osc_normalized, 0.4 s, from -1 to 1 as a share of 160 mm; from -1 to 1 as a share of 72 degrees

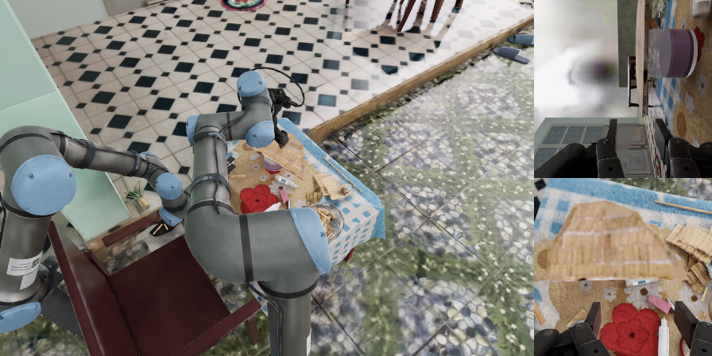R 710 -172 252, 33 -9 -94, -26 -96 0, 70. L 662 -22 112, 96 -26 0, 0 0 -100, 37. Camera -53 -496 1087, 57 26 -78, 42 -91 0

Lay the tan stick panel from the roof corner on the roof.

[-0.036, 0.289, -0.231, 0.063, 0.085, -0.228, -0.32, -0.607, 0.173, 0.161, 0.000, 0.000, 0.000, 0.17]
